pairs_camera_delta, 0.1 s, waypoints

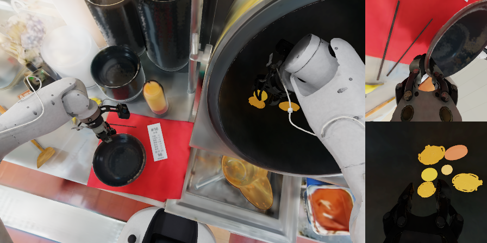R 250 -93 644, -5 7 100, 88 47 1, 57. L -283 75 814, 21 63 75, 44 62 -65, 6. Camera 872, 0 -32 -95

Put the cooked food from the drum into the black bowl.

R: position x=-3 y=+8 z=-2 rotation rx=-0.9 ry=-0.9 rz=+0.3 grip=-1 | L: position x=+0 y=+0 z=+0 rotation rx=-0.6 ry=+0.0 rz=-0.4 grip=-6
